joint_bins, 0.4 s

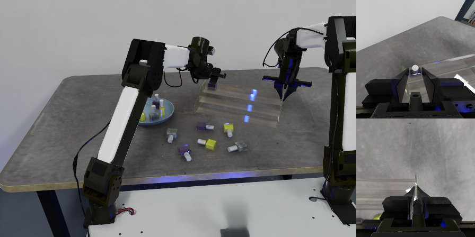R joints 1 111 91 -58 5 27, 417 -314 80, 17 -8 -98, -46 -89 0, 4. L joints -33 135 116 -18 4 5, 540 -65 116, 61 -49 -62, -63 -77 0, 33. Camera -478 156 581, 84 -7 -53, -9 -100 -1

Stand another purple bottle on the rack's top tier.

128 128 128 128 128 128 0 139 99 95 129 139 139 97
